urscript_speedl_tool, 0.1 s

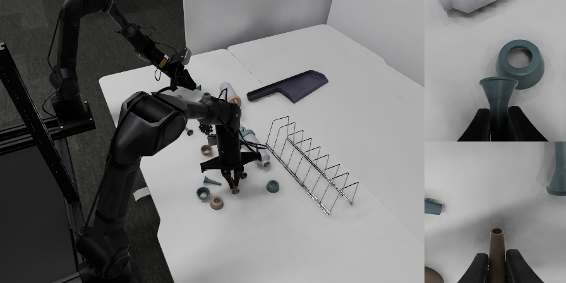R 58 709 563, 13 98 -16, 98 -11 15, 9. L -77 705 1023, 73 69 -4, -18 13 -98, 9. Camera 747, 0 70 71, 100 0 0

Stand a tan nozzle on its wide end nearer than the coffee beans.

speedl(in_tool([0.063, -0.034, -0.021, -0.23, 0.27, 0.02]), a=5) # right
rq_move(244) # right
speedl(in_tool([0.006, 0.029, -0.019, 0.05, -0.17, 0.31]), a=5) # left
rq_move(244) # left
